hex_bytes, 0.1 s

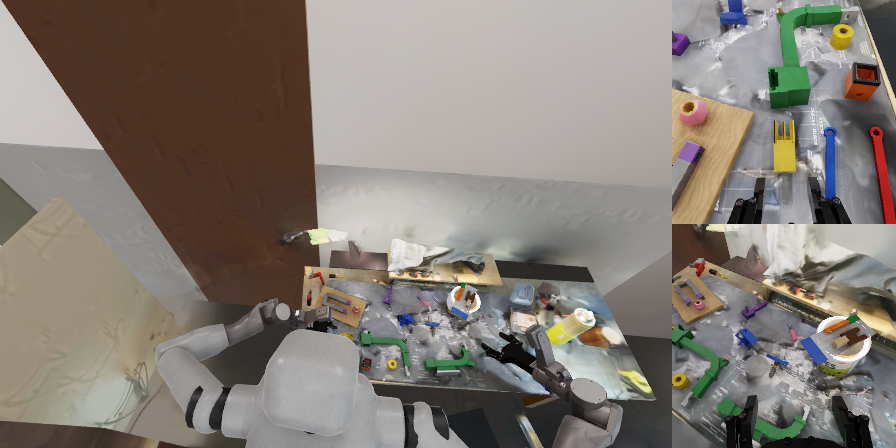R 519 937 330, -38 57 73, 89 0 46, 70. L 14 1154 433, 76 65 -4, -6 1 -100, 38. Camera 1193, 2 76 65, 100 -2 0

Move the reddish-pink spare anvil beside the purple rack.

80080080080080080000080A7FA8018088067FC718
